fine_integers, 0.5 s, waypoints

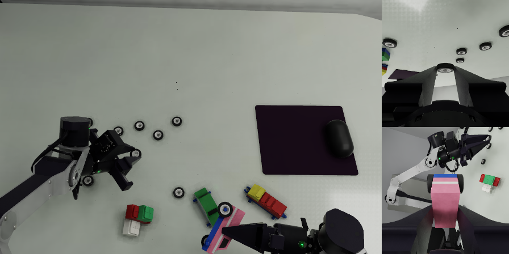R 160 -52 210, 14 99 -9, 24 -12 -96, 31. L 355 164 84, 45 -55 -70, 78 62 2, 27. Camera 23 16 885, 46 2 -89, 5 -100 1
15958,-5178,20983,-16655,-1027,-3006,3108,35527,16444,8408,10442,21457,-4155,2712

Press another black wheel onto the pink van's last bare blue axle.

15960,-5177,20989,-16641,-1042,-3025,1659,23810,6900,20922,15196,17445,-5242,1400
